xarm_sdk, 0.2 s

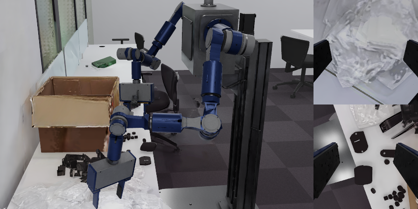R 374 19 212, 1 17 -98, 94 -34 -5, 65. L 508 509 127, 15 -22 -96, -85 -53 -1, 86. Base. Camera 461 1603 867, -10 -93 -34, -99 11 0
right.set_servo_cartesian([374.3, 18.7, 211.9, -177.1, -9.6, 69.9])
right.set_gripper_position(640)
left.set_servo_cartesian([508.4, 508.8, 127.4, -179.6, -15.5, -58.1])
left.set_gripper_position(850)
base.move(0.0, 0.0, 0.0)

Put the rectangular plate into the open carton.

right.set_servo_cartesian([358.6, 25.3, 143.2, -178.7, -7.7, 79.0])
right.set_gripper_position(644)
left.set_servo_cartesian([508.3, 508.9, 127.4, -179.6, -15.5, -58.1])
